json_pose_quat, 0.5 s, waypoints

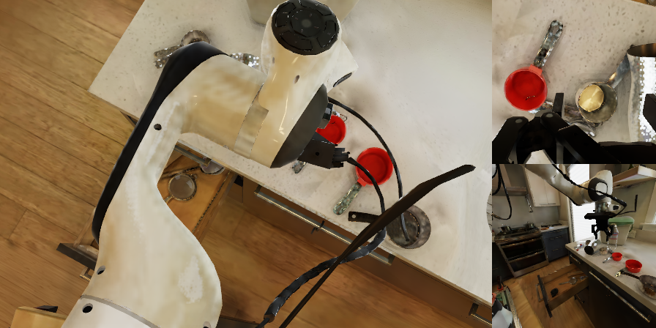R 625 -192 134, 3 -2 -100, 4 100 -2, 71. Camera 384 -175 884, 19 4 -98, 23 -97 1
{"arm": {"position": [0.625, -0.192, 0.134], "rotation": [0.014, 0.020, 1.000, -0.011], "gripper": 0.071}}

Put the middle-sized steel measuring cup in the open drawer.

{"arm": {"position": [0.670, -0.215, 0.108], "rotation": [-0.001, 0.010, 1.000, -0.002], "gripper": 0.072}}
